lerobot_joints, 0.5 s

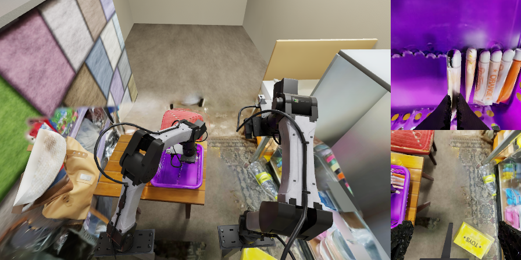R joints -14 78 98 -85 -6 -12, 276 -275 308, 43 0 -90, -1 -100 -1, 94. L joints -37 125 95 -60 1 -117, 328 -21 29, -2 0 -100, 98 -19 -2, 7. Camera -125 -19 810, 64 -4 -76, -5 -100 1
{"right_j1.pos": -13.7, "right_j2.pos": 77.9, "right_j3.pos": 98.0, "right_j4.pos": -84.8, "right_j5.pos": -5.7, "right_j6.pos": -12.0, "right_grip.pos": 100, "left_j1.pos": -37.2, "left_j2.pos": 125.4, "left_j3.pos": 95.2, "left_j4.pos": -60.1, "left_j5.pos": 0.7, "left_j6.pos": -116.7, "left_grip.pos": 8}

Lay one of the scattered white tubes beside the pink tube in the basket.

{"right_j1.pos": -13.7, "right_j2.pos": 77.9, "right_j3.pos": 98.0, "right_j4.pos": -84.8, "right_j5.pos": -5.7, "right_j6.pos": -12.0, "right_grip.pos": 100, "left_j1.pos": -37.8, "left_j2.pos": 125.9, "left_j3.pos": 95.6, "left_j4.pos": -60.1, "left_j5.pos": 0.3, "left_j6.pos": -117.6, "left_grip.pos": 1}
